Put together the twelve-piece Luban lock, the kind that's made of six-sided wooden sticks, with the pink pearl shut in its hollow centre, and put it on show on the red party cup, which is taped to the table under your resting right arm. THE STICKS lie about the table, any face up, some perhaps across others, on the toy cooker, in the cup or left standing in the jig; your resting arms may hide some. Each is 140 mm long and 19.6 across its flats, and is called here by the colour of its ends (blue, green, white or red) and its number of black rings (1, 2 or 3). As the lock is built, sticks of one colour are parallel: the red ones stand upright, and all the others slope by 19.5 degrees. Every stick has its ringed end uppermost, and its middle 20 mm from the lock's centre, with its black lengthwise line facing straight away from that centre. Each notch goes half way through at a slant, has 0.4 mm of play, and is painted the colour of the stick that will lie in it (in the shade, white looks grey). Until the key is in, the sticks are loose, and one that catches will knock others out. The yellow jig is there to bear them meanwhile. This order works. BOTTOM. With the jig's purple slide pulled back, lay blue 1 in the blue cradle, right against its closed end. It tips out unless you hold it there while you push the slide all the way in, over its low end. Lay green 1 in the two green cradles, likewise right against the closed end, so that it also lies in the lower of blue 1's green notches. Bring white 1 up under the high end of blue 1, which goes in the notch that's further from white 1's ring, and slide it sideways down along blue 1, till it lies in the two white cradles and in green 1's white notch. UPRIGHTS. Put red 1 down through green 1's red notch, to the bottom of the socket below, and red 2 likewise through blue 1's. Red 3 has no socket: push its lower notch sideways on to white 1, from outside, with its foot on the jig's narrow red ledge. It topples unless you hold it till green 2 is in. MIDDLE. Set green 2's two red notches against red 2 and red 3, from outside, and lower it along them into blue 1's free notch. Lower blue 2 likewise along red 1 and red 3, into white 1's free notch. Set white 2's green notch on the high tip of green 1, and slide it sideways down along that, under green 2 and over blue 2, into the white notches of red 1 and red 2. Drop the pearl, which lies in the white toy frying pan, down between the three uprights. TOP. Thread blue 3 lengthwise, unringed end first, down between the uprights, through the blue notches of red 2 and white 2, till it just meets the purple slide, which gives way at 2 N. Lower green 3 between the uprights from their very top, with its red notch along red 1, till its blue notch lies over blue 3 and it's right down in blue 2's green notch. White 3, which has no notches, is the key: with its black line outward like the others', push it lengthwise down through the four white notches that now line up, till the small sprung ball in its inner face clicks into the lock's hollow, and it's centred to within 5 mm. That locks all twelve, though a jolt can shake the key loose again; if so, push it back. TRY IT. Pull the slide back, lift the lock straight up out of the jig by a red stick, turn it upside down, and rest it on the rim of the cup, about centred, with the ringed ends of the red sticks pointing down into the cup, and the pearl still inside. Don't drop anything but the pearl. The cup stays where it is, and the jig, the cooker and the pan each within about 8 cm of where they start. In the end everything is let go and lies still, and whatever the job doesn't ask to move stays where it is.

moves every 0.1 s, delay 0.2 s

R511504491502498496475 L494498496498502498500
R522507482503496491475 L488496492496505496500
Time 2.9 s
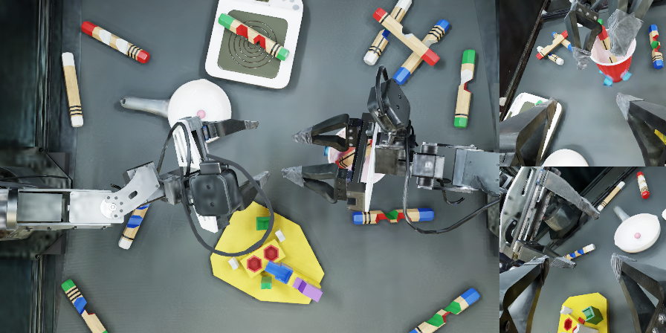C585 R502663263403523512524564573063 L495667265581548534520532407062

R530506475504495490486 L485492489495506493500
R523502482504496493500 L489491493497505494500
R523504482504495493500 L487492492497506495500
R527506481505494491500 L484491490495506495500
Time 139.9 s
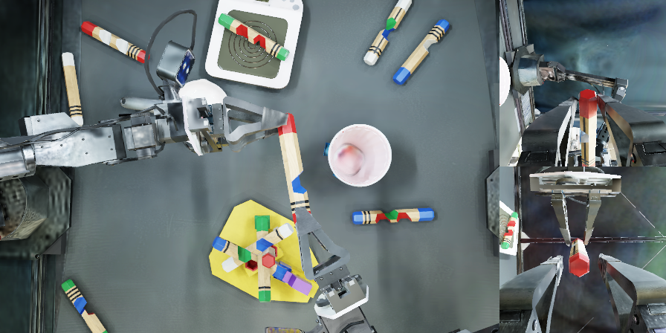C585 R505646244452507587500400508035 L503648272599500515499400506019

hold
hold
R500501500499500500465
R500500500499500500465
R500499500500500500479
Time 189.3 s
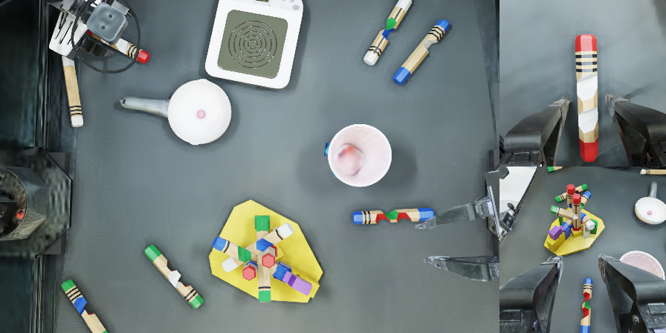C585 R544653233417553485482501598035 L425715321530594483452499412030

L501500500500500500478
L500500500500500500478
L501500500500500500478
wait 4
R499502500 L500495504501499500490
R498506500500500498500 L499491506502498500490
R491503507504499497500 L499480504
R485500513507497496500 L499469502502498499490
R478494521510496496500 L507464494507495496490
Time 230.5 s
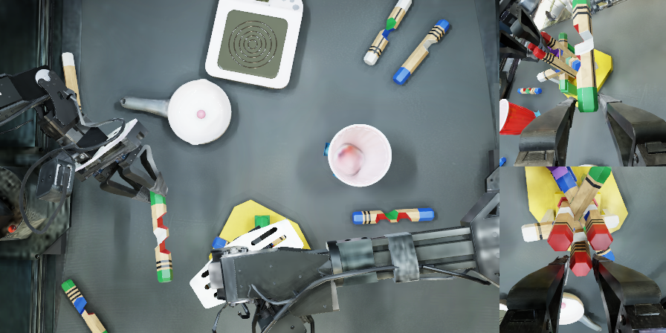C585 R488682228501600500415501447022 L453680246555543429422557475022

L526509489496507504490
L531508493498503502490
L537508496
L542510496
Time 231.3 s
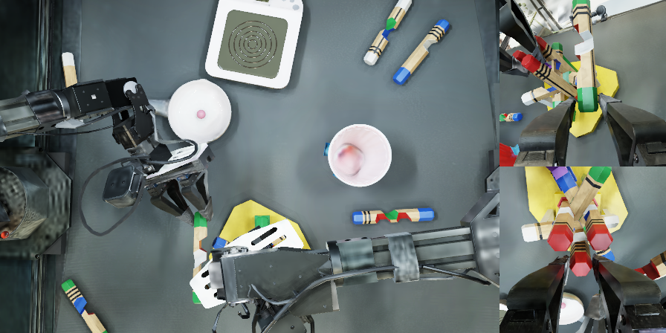C585 R488682228501600500415501447022 L470687237540542418413546481022

L523505496
L519503498
L517500500
L516499502
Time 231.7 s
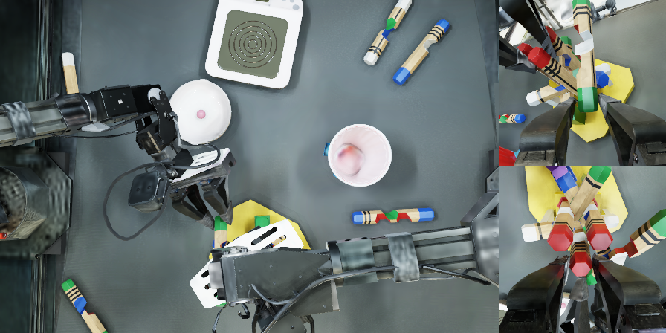C585 R488682228501600500415501447022 L477691236540542418413546481022

L514498503
L513498502
L513498502
L511497502
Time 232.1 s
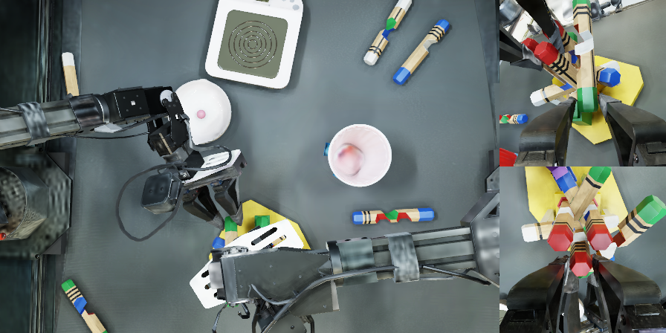C585 R488682228501600500415501447022 L481692235540542418413546481022

L506497501500500499490
L503497501
L502497501
L502496501
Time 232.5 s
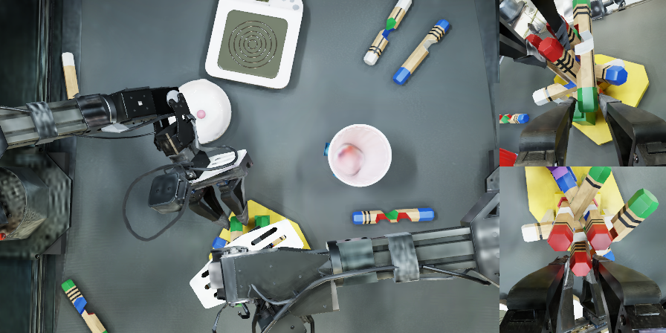C585 R488682228501600500415501447022 L483692235540542418413546481022

L503496501
L502496501
L503496501
L502496501
L502496501
L502496501
L502497501
L502497500
L501497500
L501498501
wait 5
L502502501
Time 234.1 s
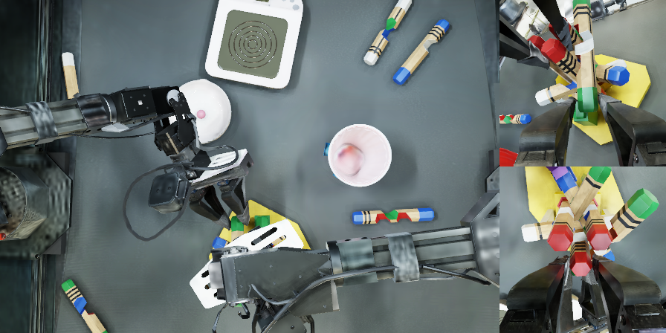C585 R488682228501600500415501447022 L483692236540541418414547481022

L504504500
L504505500
L503509500
L503512499
L502511499
L501512499
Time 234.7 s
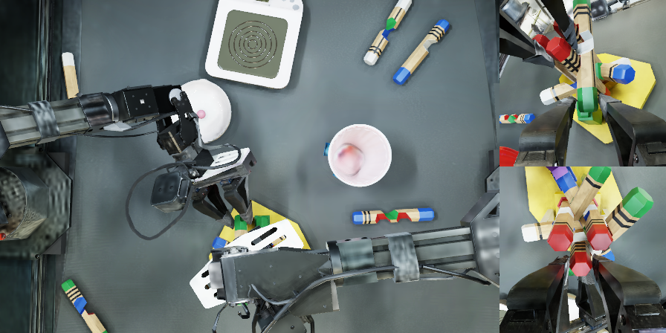C585 R488682228501600500415501447022 L485692236541541419414548481022

L501513499
L501511500
L500509499
L500507500
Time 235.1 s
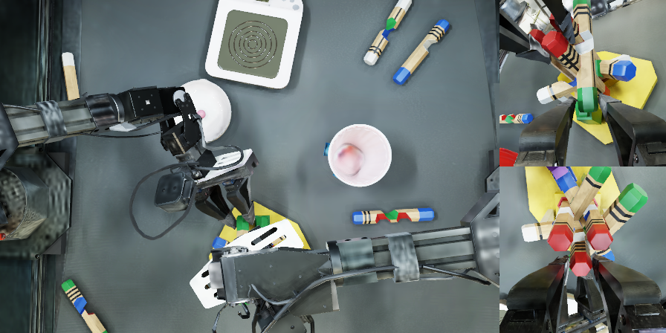C585 R488682228501600500415501447022 L485694236541541418414548481022

L500506500
L500506500
L500506500
L500505500
L500503500
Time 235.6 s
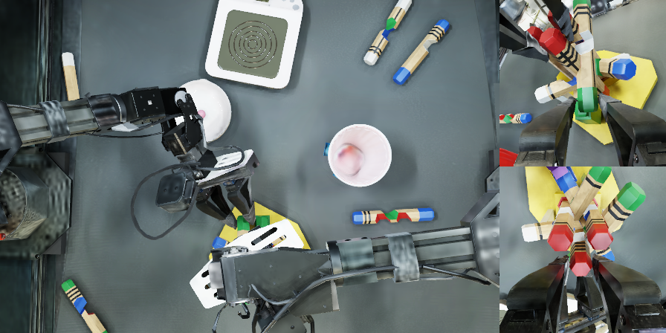C585 R488682228501600500415501447022 L485695236541541418414548481022

hold
hold
hold
hold
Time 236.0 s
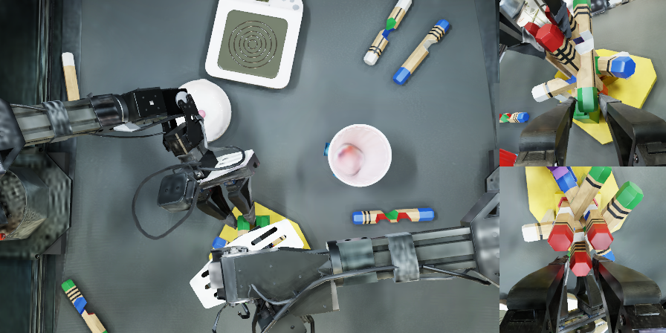C585 R488682228501600500415501447022 L485696236540541418414547481022

L500502501
L499505501
L499505501
L499506501
L499506501499499500490
L499507502
L498507501
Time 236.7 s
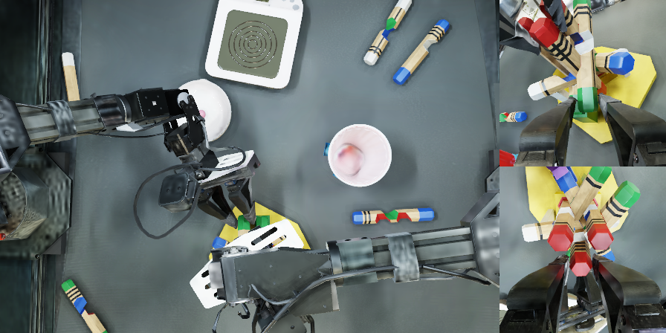C585 R488682228501600500415501447022 L485697236540541418414547482022

L498507501
L499504500
L499502500
hold
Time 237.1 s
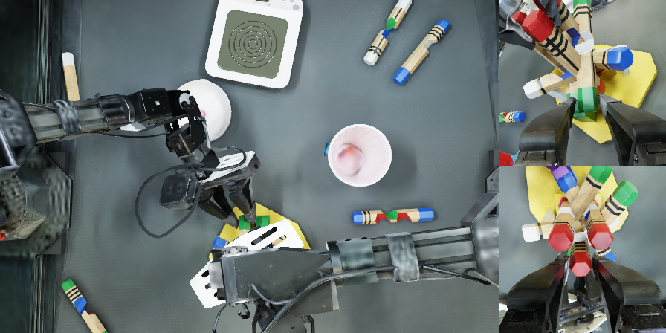C585 R488682228501600501415501447022 L486699236540541418414548482022

hold
hold
hold
hold
L499502501
L499502501
L498502500
L498502500
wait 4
L499502500
hold
L498501500
hold
L500499501500499500490
L501496500500500499490
L500497501
L500498501501498499490
L499500501
L499501500500499500490
hold
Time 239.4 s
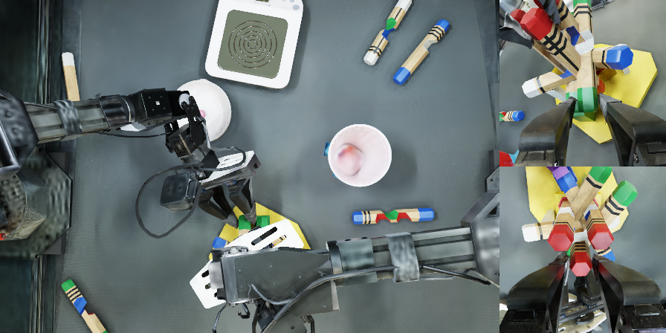C585 R488682228501600501415501447022 L486700236541541418414548481022

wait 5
R500500499499500500517 L499499500500500500517
R500499499499500500517 L500499501501499500517
R500500500500500499514 L499499500500500500513
L498499499
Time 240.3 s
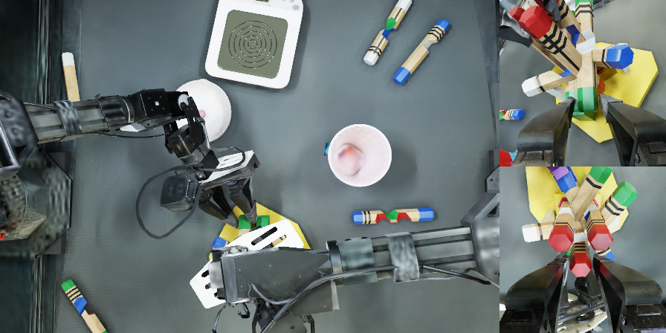C585 R488682228501600500415501447030 L486700236542541419415548480030

L498498498
L498499499
hold
R499502501
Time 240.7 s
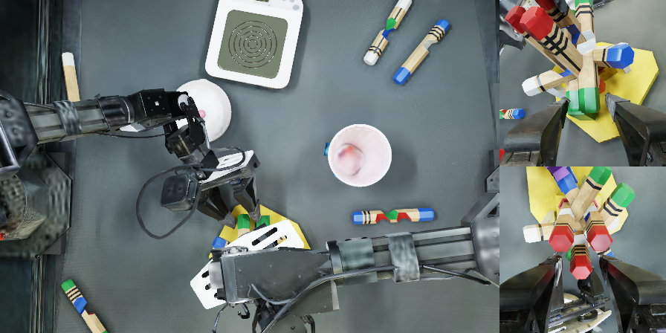C585 R488682228501600500415501447037 L486700236542541419415548480037

R499502501
hold
hold
hold
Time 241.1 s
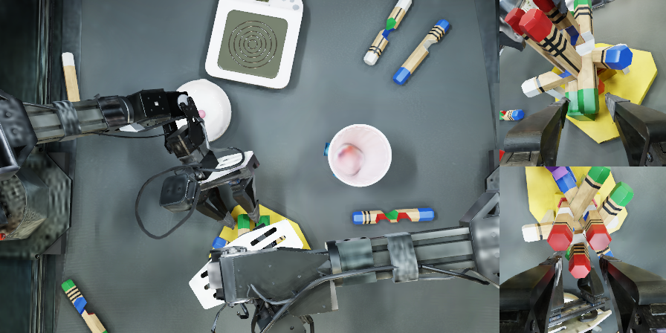C585 R488682228501600500415501447037 L485700236542541419414548480037

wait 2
R499498503
R498496506500501501500
R499485507 L497495508
R501475506500502500500 L492492516
R509473506500508500500 L489488522500496500500
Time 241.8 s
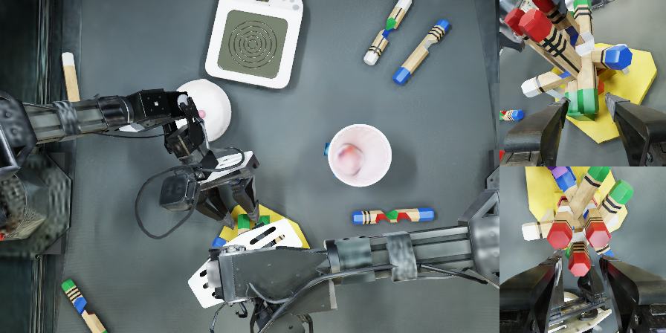C585 R488681229501600500415501448037 L485700236541541419414548481037

R518478505500513499500 L488486523500493500500
R524484505500518501500 L488487513501489500500
R529491505500520501500 L490487506502485500500
R530496504500520501500 L491489500502483500500
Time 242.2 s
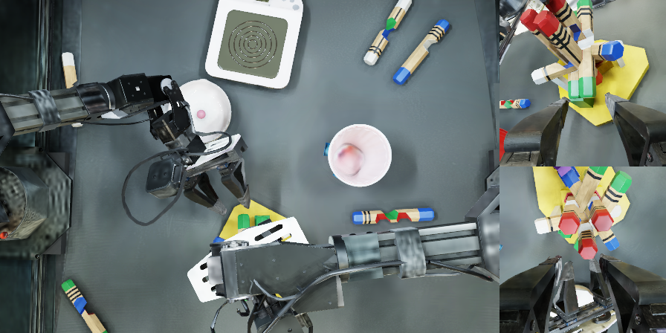C585 R491675230503600500409503458037 L481695242546541421416548476037

R531499505500520501500 L492490498503483500500
R531500504500521501500 L492491496503483500500
R531501504500521501500 L491491495504484500500
R531501504500521501500 L491490496504484499500
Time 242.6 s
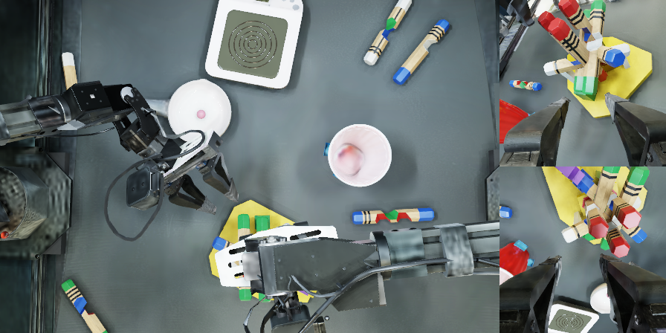C585 R500675232502600500402502483037 L478690243561543433423550461037

R530502504499521501500 L491489496504483498500
R530502504499521500500 L490490495503483498500
R530503504500521500500 L489489495503484499500
R531505503500521500500 L487488495503484499500
